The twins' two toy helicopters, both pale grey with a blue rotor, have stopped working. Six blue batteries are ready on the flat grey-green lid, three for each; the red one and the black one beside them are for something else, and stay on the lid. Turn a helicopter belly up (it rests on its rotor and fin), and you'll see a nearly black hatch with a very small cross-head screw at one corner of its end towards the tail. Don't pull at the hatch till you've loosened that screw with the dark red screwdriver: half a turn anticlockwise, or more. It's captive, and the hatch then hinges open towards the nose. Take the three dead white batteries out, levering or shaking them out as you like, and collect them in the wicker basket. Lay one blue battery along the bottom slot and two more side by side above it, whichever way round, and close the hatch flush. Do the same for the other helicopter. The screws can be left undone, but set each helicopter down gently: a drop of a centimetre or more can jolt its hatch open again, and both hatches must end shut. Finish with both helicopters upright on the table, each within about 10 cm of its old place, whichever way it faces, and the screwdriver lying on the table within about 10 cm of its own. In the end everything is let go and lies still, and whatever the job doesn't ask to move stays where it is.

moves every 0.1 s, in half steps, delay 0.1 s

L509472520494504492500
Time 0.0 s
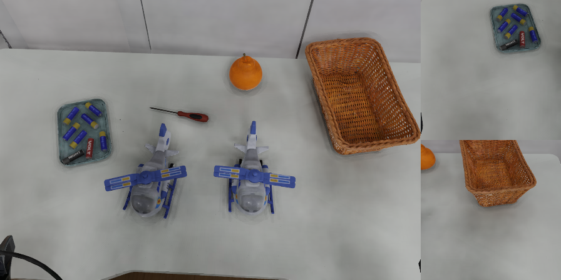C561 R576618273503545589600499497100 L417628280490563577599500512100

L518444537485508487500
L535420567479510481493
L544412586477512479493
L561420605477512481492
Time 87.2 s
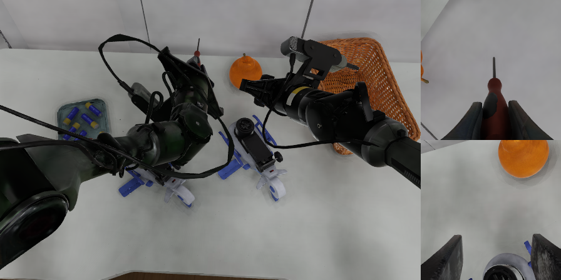C561 R522646361467571563589546495041 L492642372507537593436430533017

R429476563464520542500
R412468548464514546500
R401462536464510548500
R403460516468504543500
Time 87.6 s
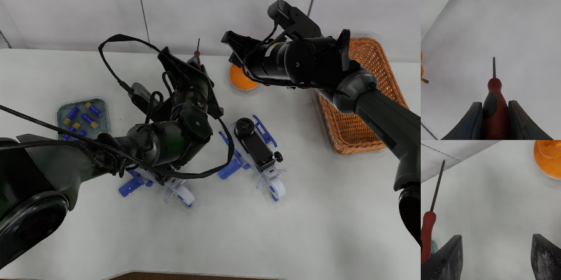C561 R509640373457571555575563477041 L492642372507537593436430533017

R408460502472500539500
R436476491481496525500
R461490486489496515500
R479498483492496506500
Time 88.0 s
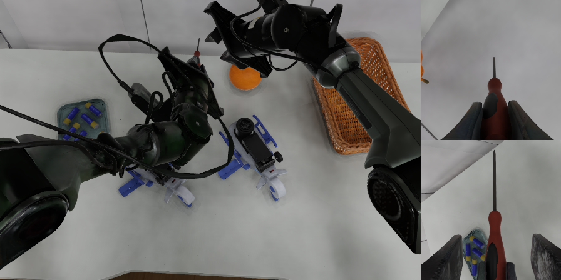C561 R500635376447569549563571470041 L492642372507537593436430533017

R485500485494496502500
R487500487494496502500
R487500487494496502500
R490500490
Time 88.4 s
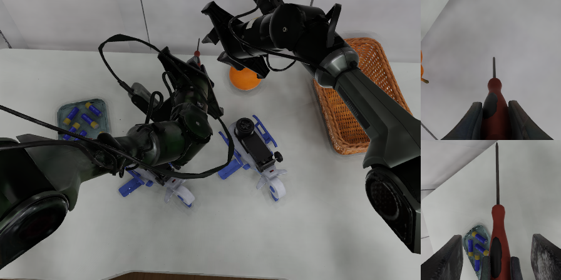C561 R499635375446569548563571469041 L492642372507537593436430533017

R492498492
R496498496
hold
hold
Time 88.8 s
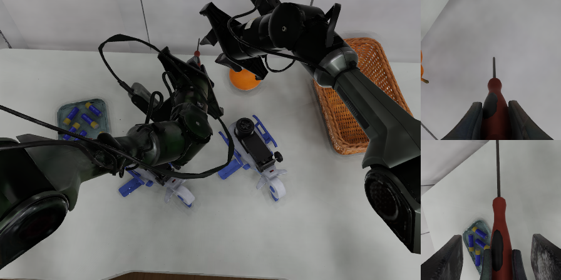C561 R498635374445569546563571468041 L492642372507537593436430533017

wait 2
R487520515
R473542527502498498500
R467554531
R469556531
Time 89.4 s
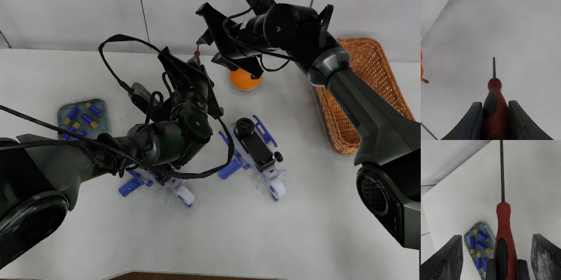C561 R495640377444569546563571469041 L492642372507537593436430533017

R477542527
R485528525
R493512518
R499504512
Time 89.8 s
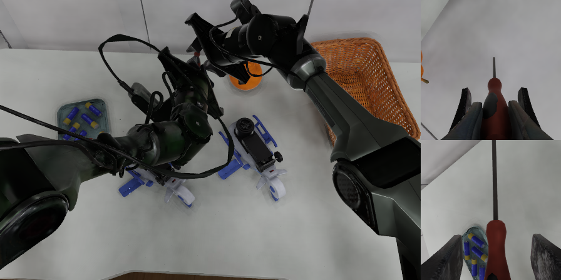C561 R491646380444570545563571468041 L492642372507537593436430533017

R502500508
R504500506
R504500506502500498460
R504500506502500496460
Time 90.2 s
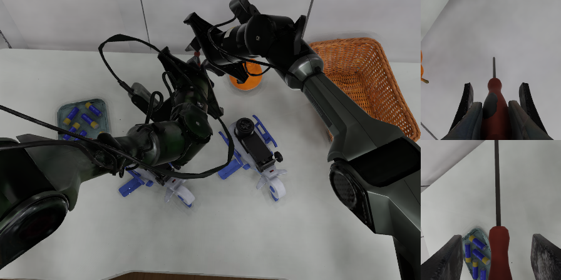C561 R491646380444569545563571469026 L492642372507537593436430533017

R504502504502500498475
R504500502500500498487
R502500502500500498487
R502500500500500498487
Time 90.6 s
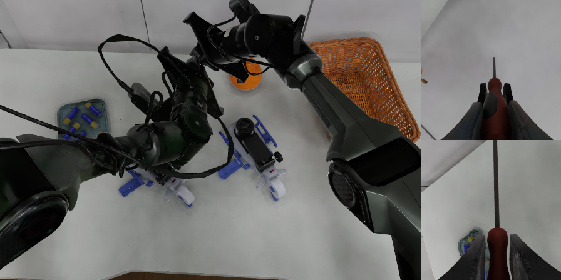C561 R491646380445570545564571469014 L492642372507537593436430532017

hold
hold
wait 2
L502500500498500500525
L502502500498500500525
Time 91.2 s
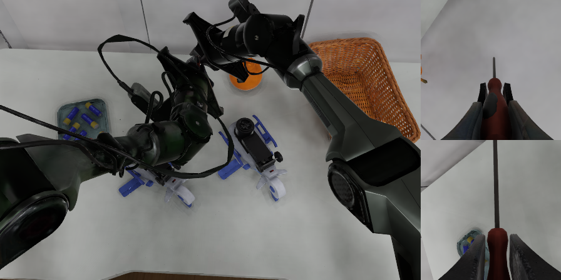C561 R491646381445570545564570469014 L492642372507537593436430532021

L502500500500500500520
hold
hold
hold
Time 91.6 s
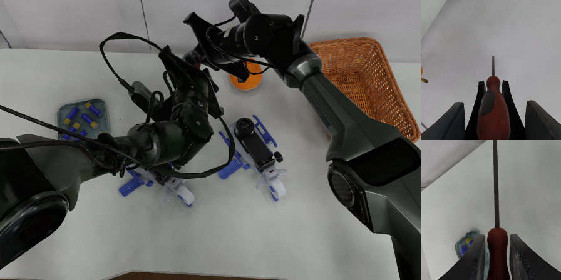C561 R491646381446570546565570469014 L492642372507537593437429533041

hold
hold
hold
hold
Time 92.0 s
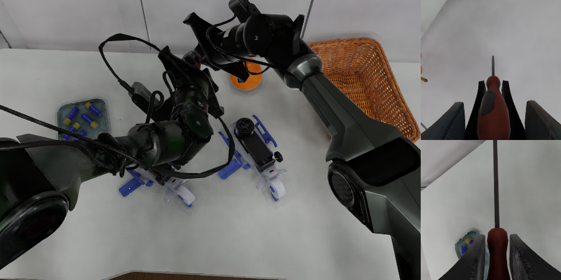C561 R491646381446570546565570469014 L492642372507537593436430532041

hold
L497490470
L495480440
L481480427496514508500
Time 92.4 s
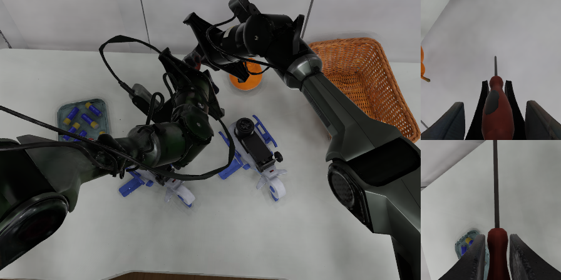C561 R491646381446570546565570469014 L493642368508538592437430534041

L465480431493524514500
L450500446487542523500
L446516456483556531500
R494512500508488494490 L446528460479564533500
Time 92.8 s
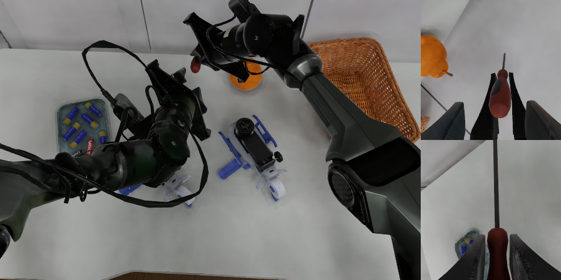C561 R491646381446570546565570469014 L486641358520545587449429549041

R490526498515474485490 L448530456478568535500
R486542497523458475490 L454528456476568537500
R482558499529450469490 L456524456476568539500
R482564499533446467490 L460520456474566541500
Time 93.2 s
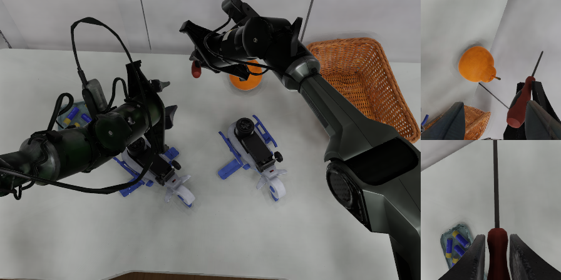C561 R490651380445572542576564489014 L477645352539562568482432571041

R478562499533444469490 L464516456474564541500
R478558497535444468490 L462512452476562543500
R478556497535444470490 L460510448476560545500
R478554499537444472490 L455510440476558545500
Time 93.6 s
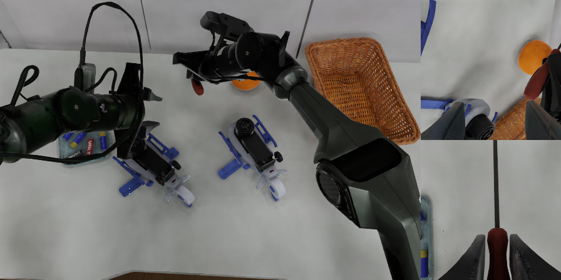C561 R488662378445576535584549525014 L472648345544579543521445581041

R478554497537444472490 L449508434476558547500
R480556497537442472490 L445510428474554549500
R480556495537442472490 L441506427474552547500
R482558493537442474490 L443502436478544541500
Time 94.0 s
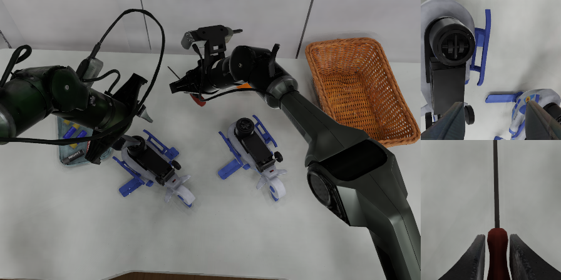C561 R485672376446578530575529559014 L464649334532593518556465575041

R482554493537442474490 L450500446480536535500
R482548495537446476490 L466498465489522523500
R484548495535448478490 L481496483495512512500
R488552499525464487490 L490498492498506506500
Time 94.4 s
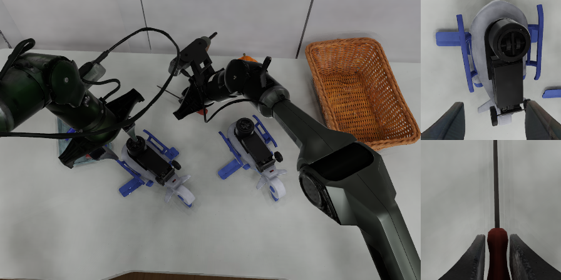C561 R484682373447581526554508584014 L459649328521598506570480569041

R490556502516480493490 L494496496
R494544506508494500490 L494496496
R496532506 L496496496
R496518508 L496498498
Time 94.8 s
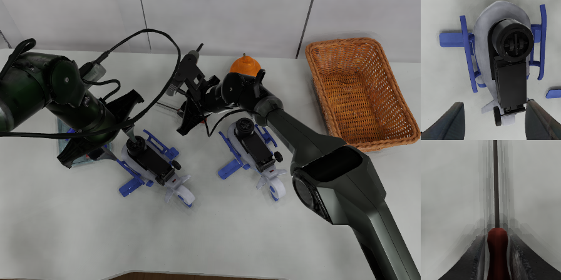C561 R482690372447581525545502589014 L458649328521598506571481568041

R498510508 L498498498
R498508506
R500504506
R500504504502502500517
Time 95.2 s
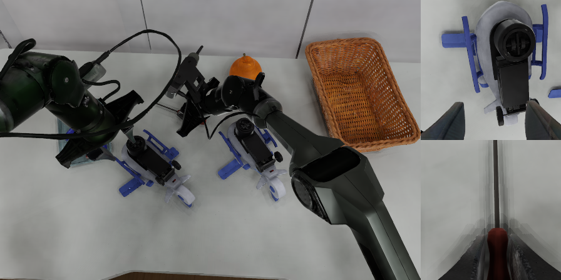C561 R482691373446580526545502589014 L458649328520598506571481567041

R500504504502502500517
R500504504502502500514
R500504504
R500504504
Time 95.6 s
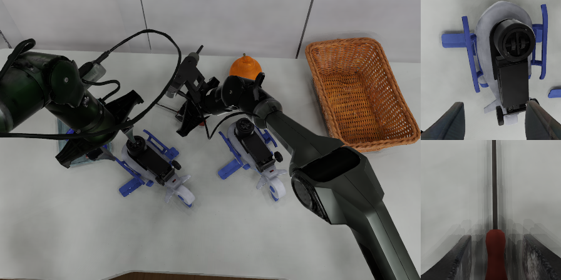C561 R482691373446580527546501589030 L458649328520598506571481567041

R502506502
R502504500
hold
hold
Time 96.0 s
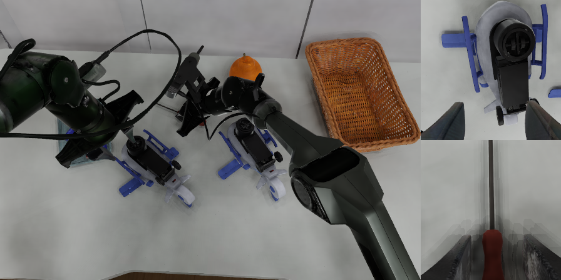C561 R482692373446580527546501589030 L458649328520598506571481567041

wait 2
R518476489
R533452479
R534422460502506498500
R534398456508512496500
R530386443512520495500
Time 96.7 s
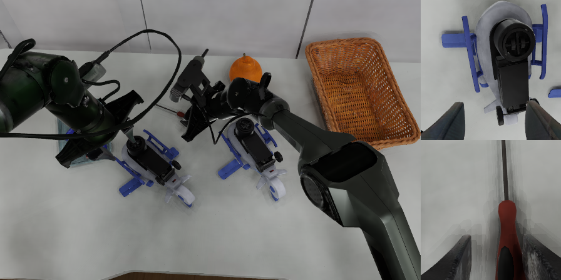C561 R488685366449582527548501588030 L458649328520598506571481567041

R525388427514524495500
R520404407516524499505
R522414397516524501505
R523430391518522507505
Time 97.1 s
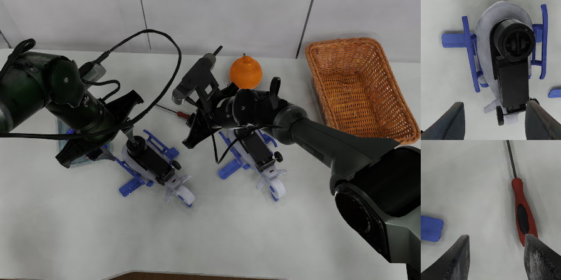C561 R492669352455581538560495580035 L458649328520598506571481567041

R521440387521522513500
R511464383521516521505
R501482378521514529500
R487510378518502535505
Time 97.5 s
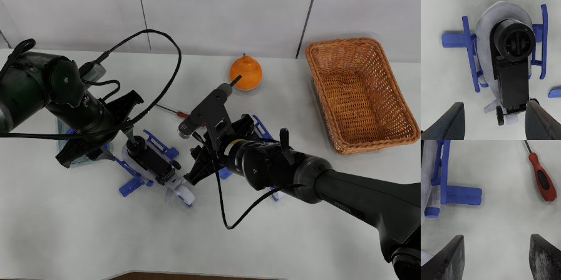C561 R495664331455573551569492572041 L458649328520598506571481567041

R477532381516492539500
R474536403513486533500
R477534425511486526500
R484522459507490514500
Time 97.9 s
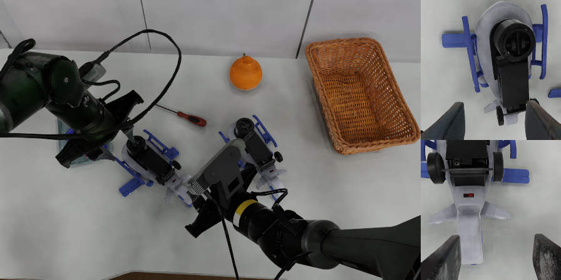C561 R492670314441561554567499574043 L458649328520598506571481567041

R491508480502494508500
R494500494
R496500498
hold
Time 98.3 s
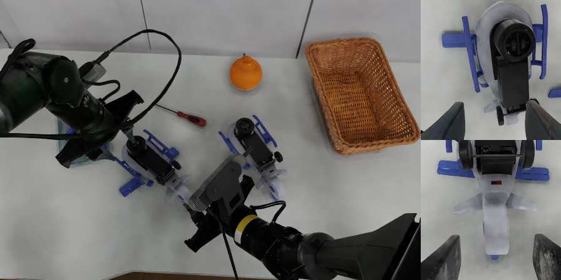C561 R491671312438558553566501575043 L458649328520598506571481567041

hold
hold
hold
hold
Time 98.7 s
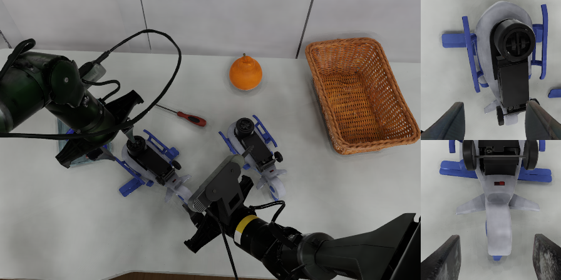C561 R491671311438558553565501576043 L458649328520598506571481567041

hold
hold
R489514515
R475528529
R468530535
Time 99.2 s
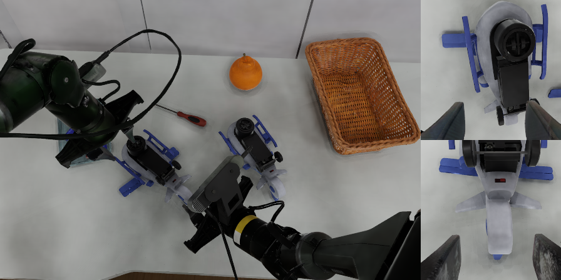C561 R490674312438559552565500576043 L458649328520598506571481567041

R466524536
R471514529
R475512525
R483504517
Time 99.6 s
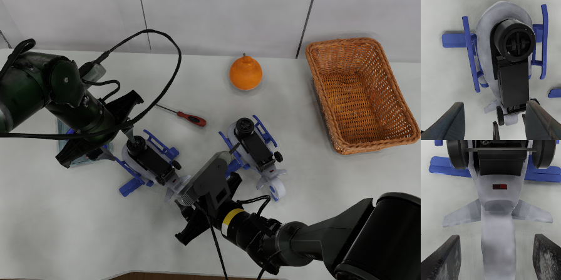C561 R486679317438559552565501576043 L458649328520598506571481567041

R488498511
R492494506
R494492506
R494492506
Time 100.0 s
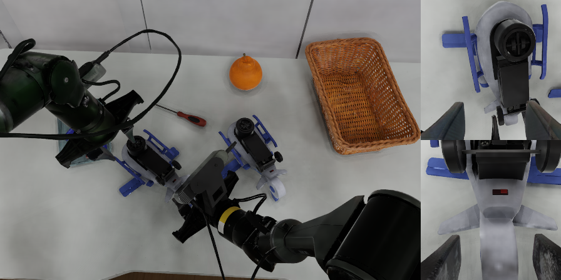C561 R485680317438559552565501576043 L458649328520598506571481567041

R496494504
R498496504502500500460
R500498502502500500460
R500500502500500500471
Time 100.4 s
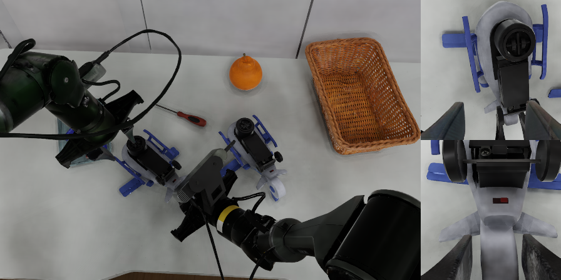C561 R484679318438558552565501576016 L458649328520598506571481567041

R500500500500500500485
R500500500500500500485
R500500500500500500485
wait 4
L520520503492494508500
L542542506487490515500
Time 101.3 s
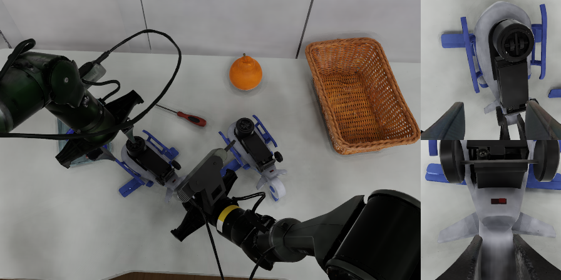C561 R484679318438558552565501576016 L459649328520598506572482567041

L564566505483482525500
L574582505483478529500
L560568501489480527500
L542552500493484522500
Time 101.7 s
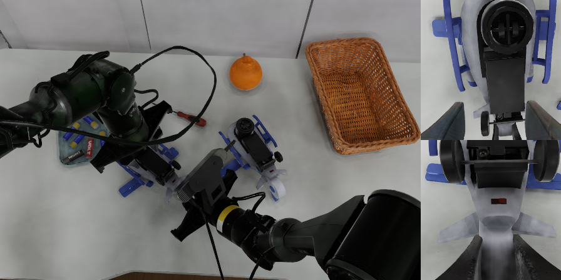C561 R484679318438558552565501576016 L470660328505600498567498574041

L522534501497490512500
L512524503498494506500
L504516504
L504510506
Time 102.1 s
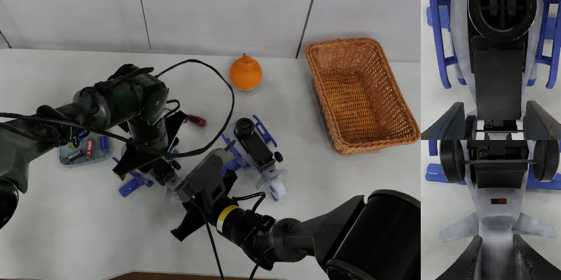C561 R484679318438558552565501576016 L472665327500600496565503576041

L504506508
L504504508
L504504508
L504504508
L502502506
L502502504
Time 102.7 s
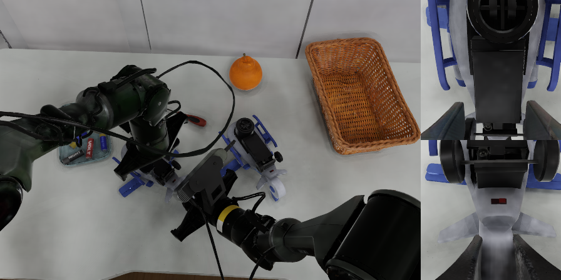C561 R484679318438558552565501576016 L473665327499600496564504577041

hold
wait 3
L502500502504498498500
L502500502506498494500
L502504500504498496500
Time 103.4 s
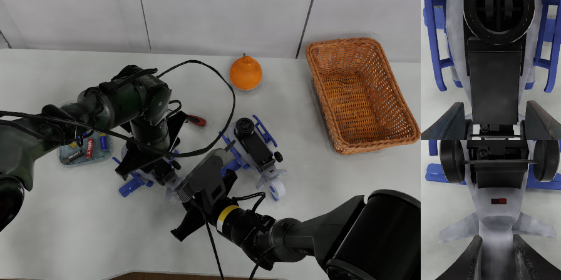C561 R484679318438558552565501576016 L473666328500600497564502577041

L500506498
L498508496
L498510496
L498510494
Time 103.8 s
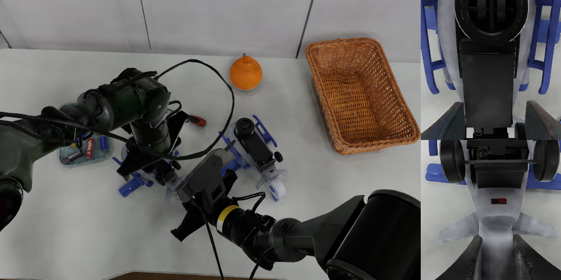C561 R484679318438558552565501576016 L474666328501600499564500577041

L496506494
L496506494
L496506494
L496506494
L496504494
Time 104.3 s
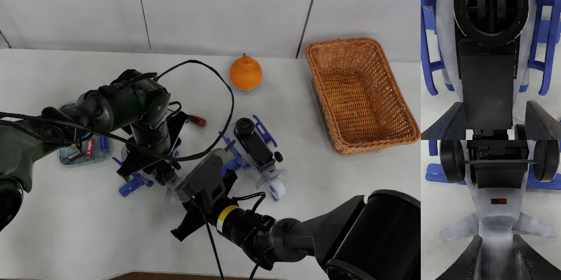C561 R484679318438558552565501576016 L473667328501600499564500577041

L498502496
hold
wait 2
L500500500500500500495
L500500500500500500495
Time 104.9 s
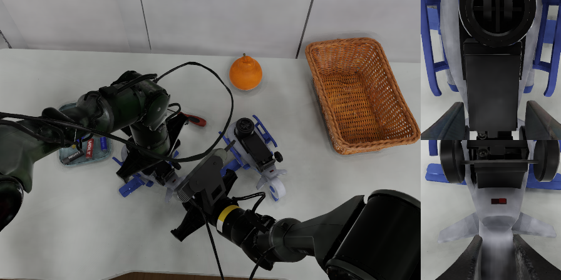C561 R484679318438558552565501576016 L473667328501600498564501577039

L500500500500500500495
L500500500500500500495
L500500500500500500495
L500500500500500500495
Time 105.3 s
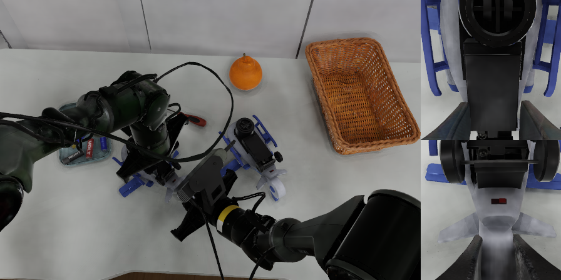C561 R484679318438558552565501576016 L473667328501600498564501577032

L500500500502500500495
L500500502502500498495
L500500502502500498495
L502500500500500498495
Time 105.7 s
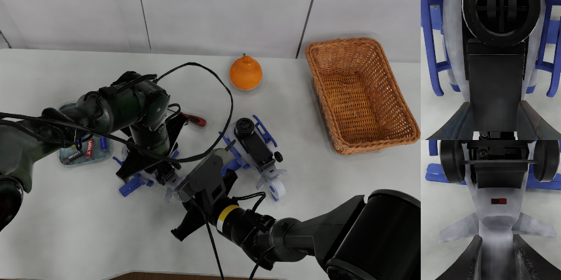C561 R484679318438558553565500576016 L473667327501600498564501577030

L502500500500500500508
L502500500
L500498502
hold
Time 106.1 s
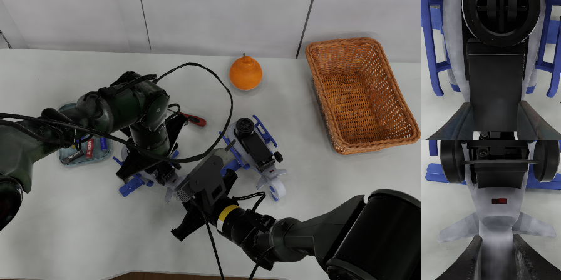C561 R484679318438558553565500576016 L473667328501600498564501577030

L500492502
L498484502
L496476504
L494468506
L492460508
L488456511
R502504498 L485454513
R506508496 L483452515
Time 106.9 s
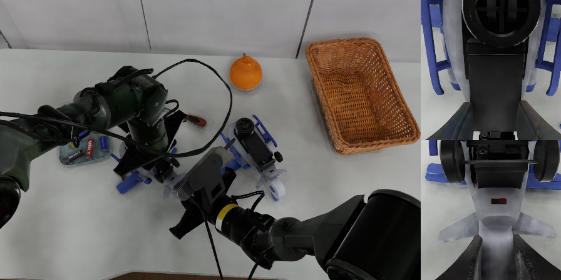C561 R483677319437556554565501576016 L472665328501600497564501577030

R508512494 L487460513
R508514492498500494490 L488466511
R510516492496500494490 L490470510
R510516494496500494490 L490470510
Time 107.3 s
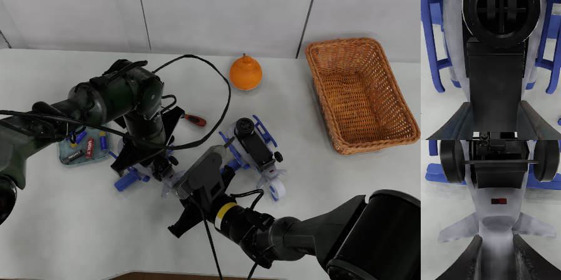C561 R483676319436555554565500576016 L472663329502600496564502577030

R510516494496500494490 L490472510
R508514494 L490472510
R506512494 L492476510
L494486510
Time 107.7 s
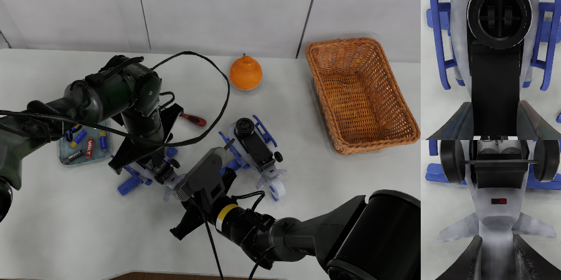C561 R484679318438559552565500576016 L471659330503600499563499578028

R496494504
R496494504 L499514488
R496496504 L501514488
R496496502 L502514490
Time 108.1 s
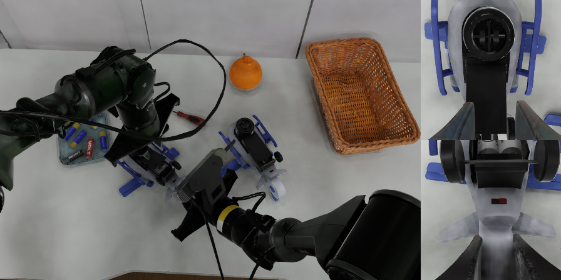C561 R484679318438559552565500576016 L470658332503600501563498578028

R496494502 L502512490
R496496502 L502510492
R498496504 L502506494
R498496504 L502502498
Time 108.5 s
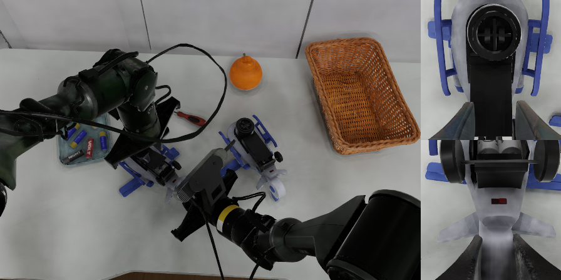C561 R484679318438559552565500576016 L470659331502600499563500577028

R496496502
R496496502
R498496502
R498496502 L492474490506500496514
R498496502 L483448481510500494506
